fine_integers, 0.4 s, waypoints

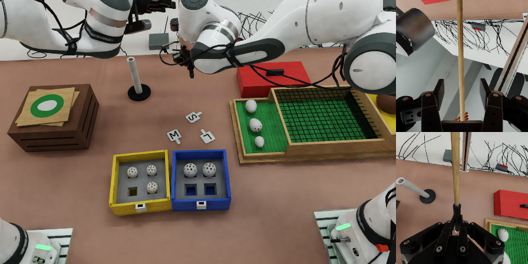R 600 -15 237, 40 3 -91, 13 -99 2, 17. L 683 54 427, 57 -68 -45, 51 73 -46, 50. Camera -195 7 869, 60 -4 -80, -7 -100 0
60033,-1463,23696,-30600,-2040,-6496,1685,68331,5419,42707,3542,21267,-8607,5006

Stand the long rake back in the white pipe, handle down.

60327,-1056,23679,-30529,-2007,-6512,2,69412,4108,41806,3608,21507,-8688,4976
